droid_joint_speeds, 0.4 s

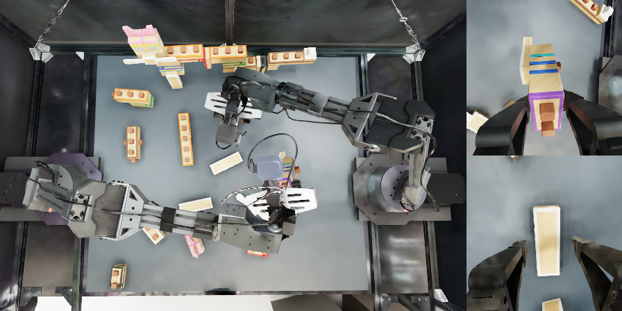R joints -27 35 -14 8 71 -109, 202 -13 37, -17 4 -98, 19 98 1, 49. L joints -10 46 -48 33 81 -114, 8 -146 150, 47 -31 -83, 12 -91 41, 31. Camera 0 0 850, 11 -2 -99, 0 -100 2

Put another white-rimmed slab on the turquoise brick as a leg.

[0.00, 0.02, 0.02, 0.00, -0.03, 0.00, 0.09, 0.00, 0.00, 0.00, 0.00, 0.00, 0.00, 1.00]
